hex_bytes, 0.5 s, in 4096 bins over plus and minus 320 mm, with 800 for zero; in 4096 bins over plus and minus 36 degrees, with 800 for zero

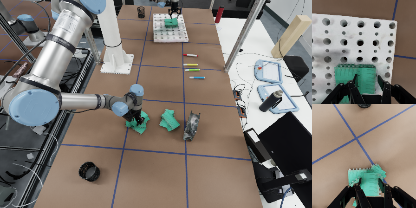R -133 962 526, -12 99 -10, -79 -4 61, 59. L 222 919 1841, 7 99 -10, 100 -7 4, 71. Camera 1004, 1 82 58, 100 -1 0

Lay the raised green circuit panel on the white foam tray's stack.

6748916418727B7718B255FA7AB6C97FD81E822011
